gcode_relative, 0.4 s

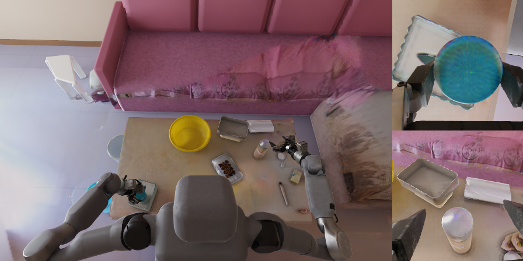R 543 -451 311, 75 31 -58, 40 -92 3, 88. L 227 336 173, 4 -31 -95, -99 -14 0, 63. Camera -83 28 1523, 49 0 -87, 2 -100 1

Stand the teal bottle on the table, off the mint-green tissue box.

T2 G91 G1 X0.6 Y-0.1 Z24.0 A0.0 B0.0 C0.0 S45.2
